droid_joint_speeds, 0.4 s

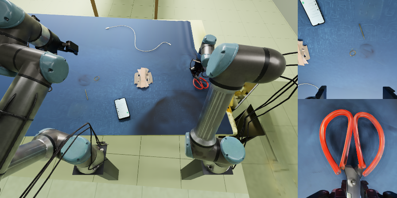R joints 79 -65 105 -129 -90 -28, 592 -327 35, -1 0 -100, -30 95 0, 25. L joints 72 -127 111 -104 -82 -16, 377 403 426, 50 -2 -87, 0 100 -2, 88. Camera -178 38 921, 53 -1 -85, 0 -100 1

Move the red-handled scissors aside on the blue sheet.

[0.10, 0.03, -0.24, 0.22, 0.00, -0.50, 1.00, 0.00, 0.00, 0.00, 0.00, 0.00, 0.00, 0.00]
